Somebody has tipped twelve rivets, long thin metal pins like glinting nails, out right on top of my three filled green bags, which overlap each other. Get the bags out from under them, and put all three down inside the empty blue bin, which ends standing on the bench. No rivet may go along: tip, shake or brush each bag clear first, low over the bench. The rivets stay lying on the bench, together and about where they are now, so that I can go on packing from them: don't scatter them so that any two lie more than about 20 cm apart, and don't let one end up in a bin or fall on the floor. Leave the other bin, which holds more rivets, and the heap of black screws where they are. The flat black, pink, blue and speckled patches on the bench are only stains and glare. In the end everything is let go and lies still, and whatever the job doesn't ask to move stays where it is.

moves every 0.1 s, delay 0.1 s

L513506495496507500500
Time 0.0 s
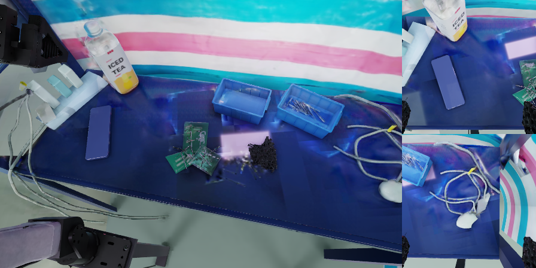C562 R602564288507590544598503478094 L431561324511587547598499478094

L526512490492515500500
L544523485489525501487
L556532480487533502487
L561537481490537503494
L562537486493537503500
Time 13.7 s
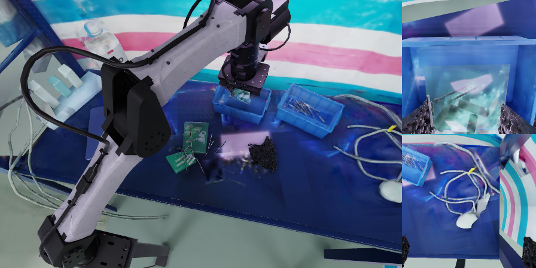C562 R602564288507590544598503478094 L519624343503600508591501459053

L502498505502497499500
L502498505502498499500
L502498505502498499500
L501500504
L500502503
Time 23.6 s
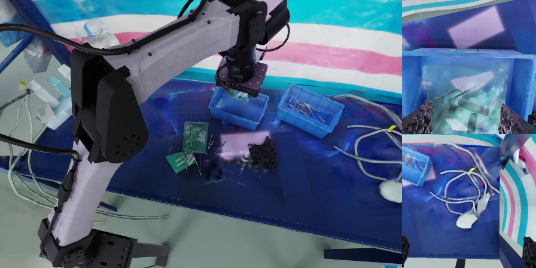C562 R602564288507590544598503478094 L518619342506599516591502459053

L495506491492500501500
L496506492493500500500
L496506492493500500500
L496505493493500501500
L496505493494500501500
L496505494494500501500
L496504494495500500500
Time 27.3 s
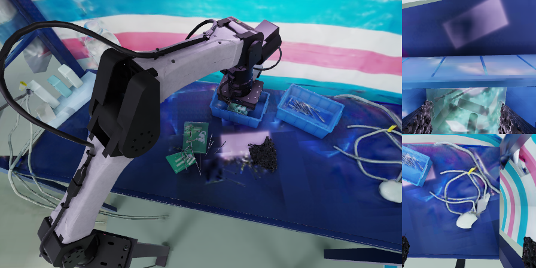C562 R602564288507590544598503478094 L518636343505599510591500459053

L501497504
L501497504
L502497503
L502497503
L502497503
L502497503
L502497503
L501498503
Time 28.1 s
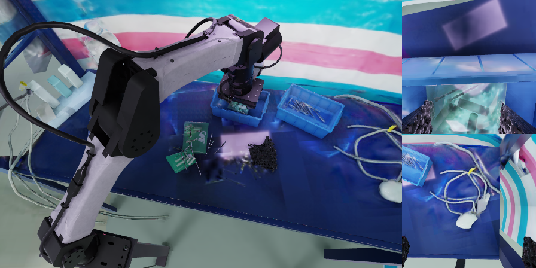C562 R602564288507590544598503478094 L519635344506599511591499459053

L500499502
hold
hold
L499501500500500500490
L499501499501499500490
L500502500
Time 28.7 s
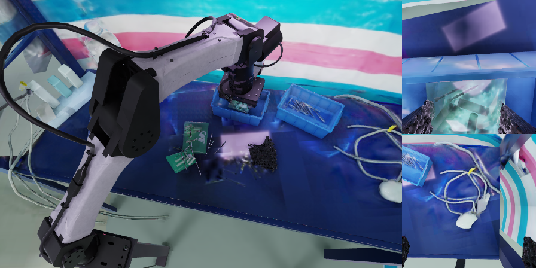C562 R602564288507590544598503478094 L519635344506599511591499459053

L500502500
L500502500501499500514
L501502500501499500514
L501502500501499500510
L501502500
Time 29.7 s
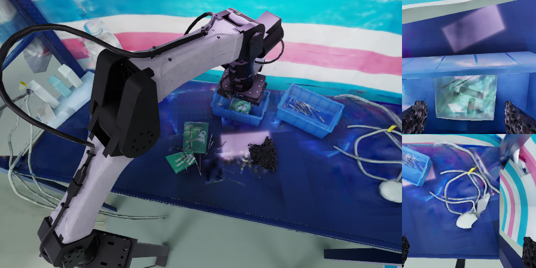C562 R602564288507590544598503478094 L520630345507599512591499459066

L496471493497500503500
L489475486496507503500
L482478479495514503500
L473485469496519503500
L469478466498520499500
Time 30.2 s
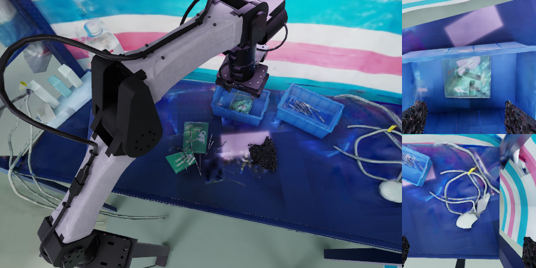C562 R602564288507590544598503478094 L517624342504600509588500453066

L477471474502517495500
L484473482505516492500
L485483482505515492500
L480492477503514494500
L479493476503513495500
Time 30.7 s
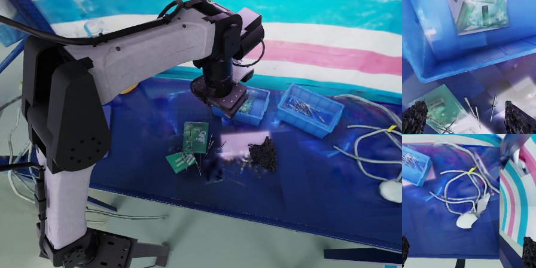C562 R602564288507590544598503478094 L503622329501600502577501436066

L480491477504513494500
L481491477504513494500
L480494476504513494500
L479497476504513495500
L478499476504513495500
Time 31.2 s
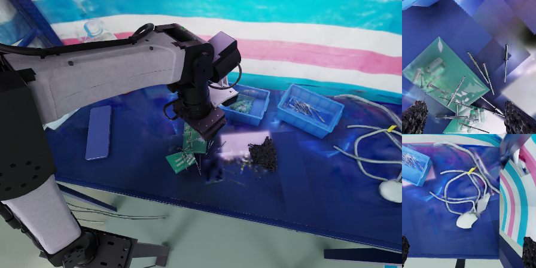C562 R602564288507590544598503478094 L490625316499600500566501425066

L478501478504514496500
L480502481504514497500
L483502484504513497500
L486502488505511497500
L489501490504510498500
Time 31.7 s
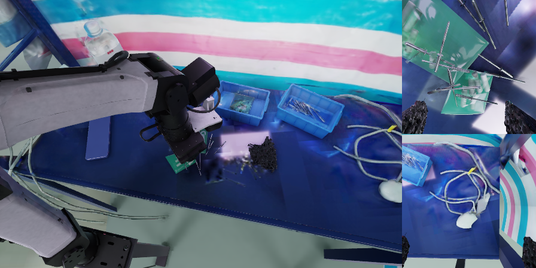C562 R602564288507590544598503478094 L481628307498600499554500416066

L491499493504509498500
L493499495503508499500
L494499495503507499500
L494498496503506499500
L494497496503505499500
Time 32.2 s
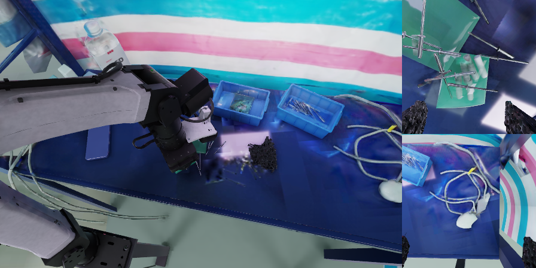C562 R602564288507590544598503478094 L478631303497600498547500412066

L495498496503506499500
L496499496502506499500
L497500496502506499500
L498498498502504499500
L498498499503503499500
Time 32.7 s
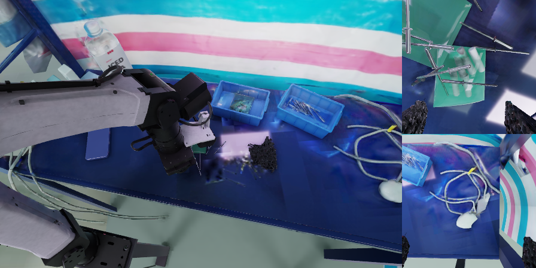C562 R602564288507590544598503478094 L476632302495600497542499409066

L498498499503502499500
L498497499503502499500
L498498499503502499500
L498498499502501499500
L498497499
L498497499
L498497499503501499500
L498497499503501499500
L498498499503501499500
L498497499
L498497499
L498498499
L498498498
L498498498
L498497499
L498497499
L498497499
L498497499
L498497499
L498497499
L498496500
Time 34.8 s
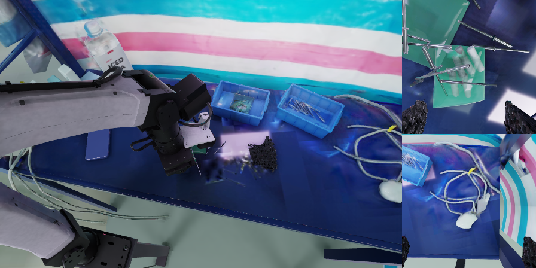C562 R602564288507590544598503478094 L476632301495600497541499409066

L500496501
L501498502
hold
hold
hold
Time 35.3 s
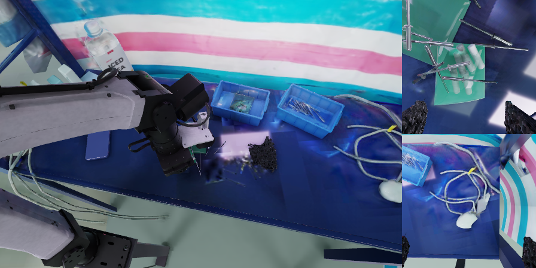C562 R602564288507590544598503478094 L476631301497600499541500409066

L500502504501499500500
L501505508501497499500
L501509509501495499500
L500513509500495500500
L495518504498495502500
L492523498496496503500
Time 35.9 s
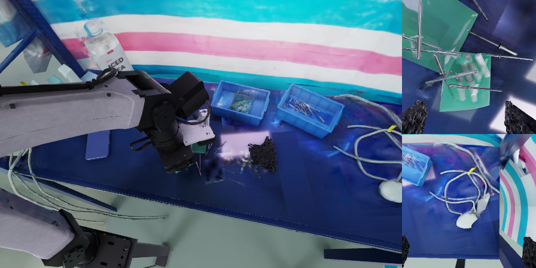C562 R602564288507590544598503478094 L477632304499600501542501409066

L491523496496496504500
L494520497497497503500
L497517500498497502500
L497515501499497502500
L497515500498497502495
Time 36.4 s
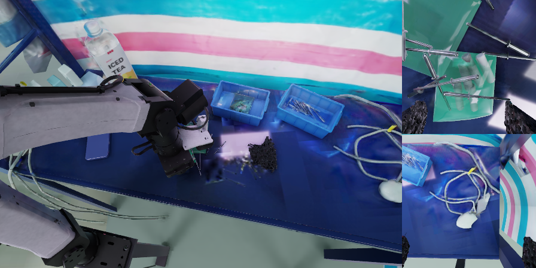C562 R602564288507590544598503478094 L475637303497600499542501409066

L497515500498497502495
L496515500498497502495
L496515500498497502495
L496513499498497502495
L495513499498497502495
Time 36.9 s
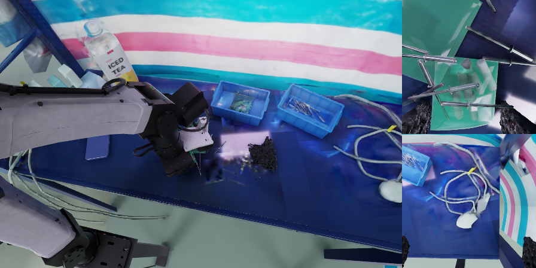C562 R602564288507590544598503478094 L476639303498600499542500409057

L494513499498497503495
L494513499498497503495
L494513499498497503495
L494513499497497503495
L494513498497497503495
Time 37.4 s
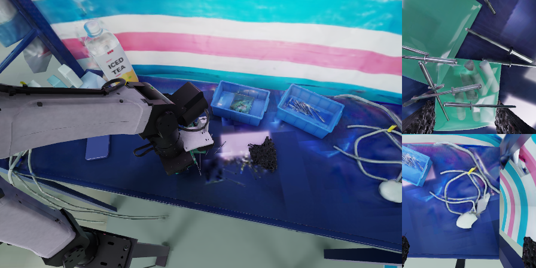C562 R602564288507590544598503478094 L476639303498600500542500409050

L493513498497497503495
L493513499497497503495
L493513499497497503508
L493513498497497503500
L493513498497497503500
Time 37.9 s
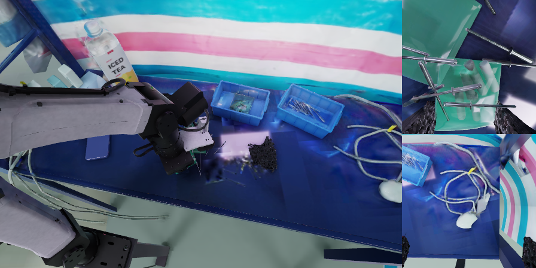C562 R602564288507590544598503478094 L476639303498600500542500409049

L493502498497497503500
L493490498497497503500
L495485499498497502500
L496480500499497502500
L495479502497504507500
L492481503495511513500
L489485503493516516500
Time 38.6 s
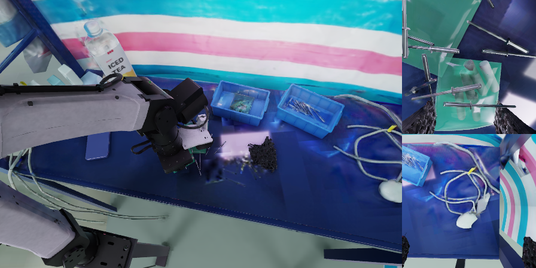C562 R602564288507590544598503478094 L476633304496600500540502408049

L485492499491519519500
L482495496490521521500
L484492497491522521500
L486491500492522520500
L486491501493522520500
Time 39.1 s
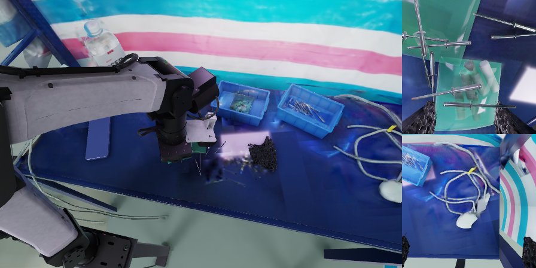C562 R602564288507590544598503478094 L474631307480598498520503402049

L486492502494521521500
L486493502494521522500
L488493503495521522500
L488493504496521522500
L489492505497522522500
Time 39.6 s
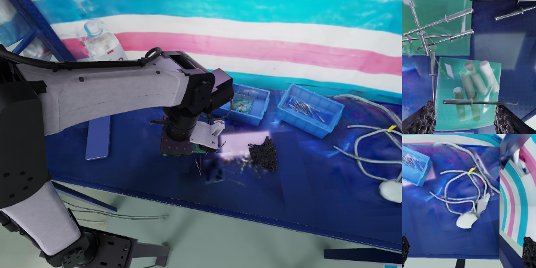C562 R602564288507590544598503478094 L473628310461592506492503400049

L490491506498522522500
L491492507499521522500
L493492507500521523500
L493491505502516524500
L494490504505512526500
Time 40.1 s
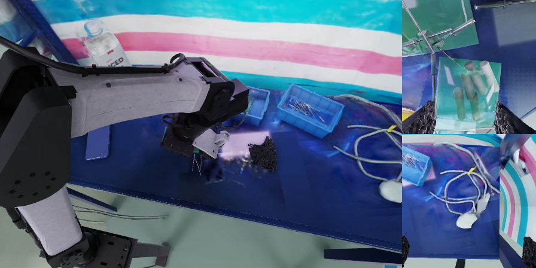C562 R602564288507590544598503478094 L473627313449584519470503405049

L494489501505507525500
L493489499505503524500
L491486499503501519500
L489484498502500514500
L489486496500493507500
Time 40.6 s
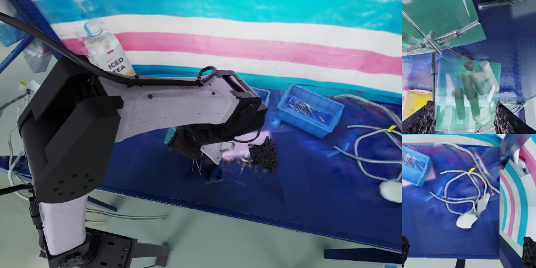C562 R602564288507590544598503478094 L475625314437572529461503408049

L492490493498486501500
L497490495499478495500
L499491496500472491500
L501491497501467489500
L503492496501466489500
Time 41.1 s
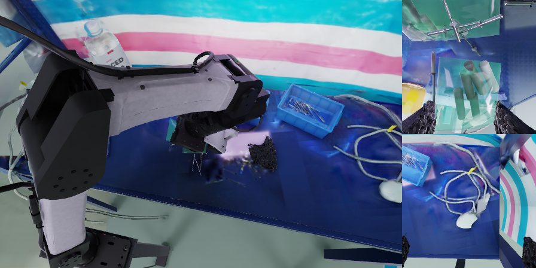C562 R602564288507590544598503478094 L477622316441577522478512403049

L508494496500466488500
L510496497500465488500
L512499499499465487500
L515500501499465487500
L521502505500465485500
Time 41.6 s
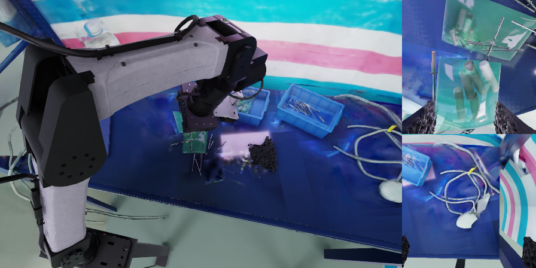C562 R602564288507590544598503478094 L484617321455589511519521404049

L526503509501465483500
L529505512502465482500
L532506516502465480500
L537508518502465480500
L542509519502466479500
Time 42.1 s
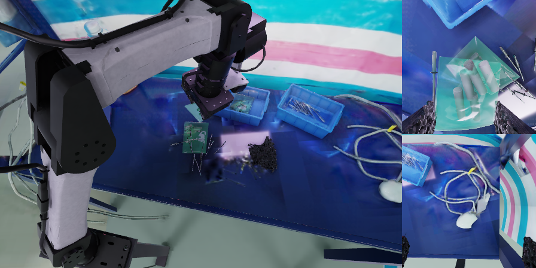C562 R602564288507590544598503478094 L495615328478597505561518423049

L544511521503466480500
L545512523504466480500
L540514525504468482500
L536516526504471484500
L529518522502478488500
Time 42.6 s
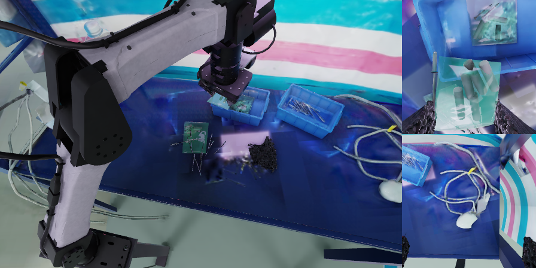C562 R602564288507590544598503478094 L507616336495600509585509448049

L524519519500483491500
L517516513499489494500
L511512508498492496500
L507509505498494497500
L507508505498495497500
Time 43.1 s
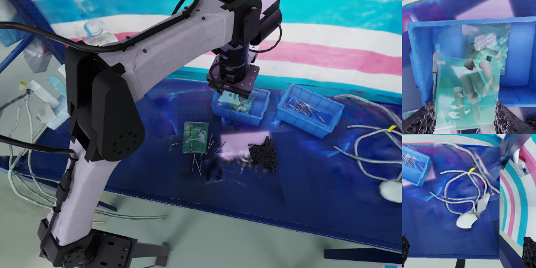C562 R602564288507590544598503478094 L512619340500599511592504460049

L506509504498496497500
L506510504498497498500
L506510503497497498500
L505510503497497498500
L506510503497497498500
L505510503497497498500
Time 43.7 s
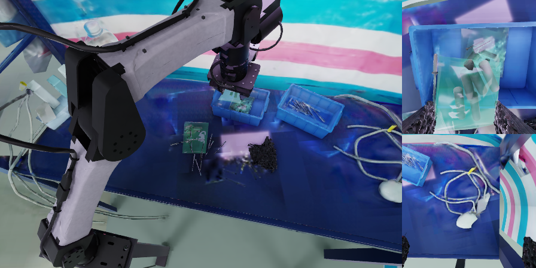C562 R602564288507590544598503478094 L513618340501599512592504461049

L506510503498497498500
L505511503497497498500
L505511503497497498500
L505511502497497498500
L505511503497497498500
L505511503497497498500
L505510502497497498500
L505511503497497498500
L505511503497497498500
L505511503497497498500
L505510503497497498500
L505510503497497498500
L503509502498497498500
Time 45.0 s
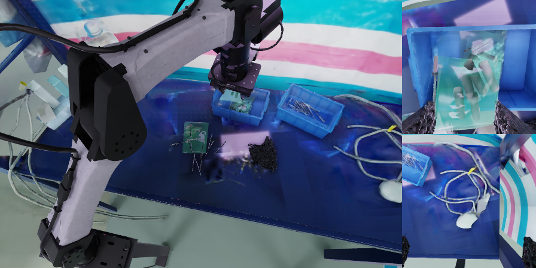C562 R602564288507590544598503478094 L513619341501599511592503461049

L503507502498497498500
L502506502498497498500
L501506501498498499500
L497505496495497501500
L492504492492496503500
L493492491492496503500
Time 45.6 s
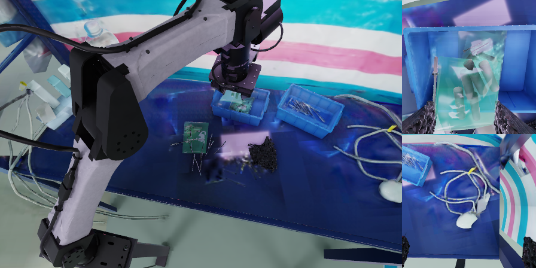C562 R602564288507590544598503478094 L514619341502599511592503462049

L493483488492496503500
L495477480496498501500
L497476472498499499500
L492484459497502500500
L496479453499504497500
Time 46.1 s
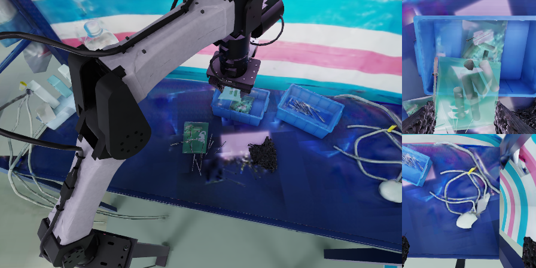C562 R602564288507590544598503478094 L511615337499600507593503464049

L502479466501504495500
L506486470501508494500
L505496467499512496500
L502500470498511498500
L506501466497515497500
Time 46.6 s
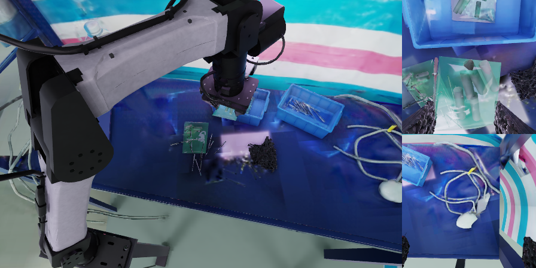C562 R602564288507590544598503478094 L508613321497600504589504454049

L508503465497518497500
L506502471497515497500
L506508470498518498500
L506514470498520499500
L502521466497520500500
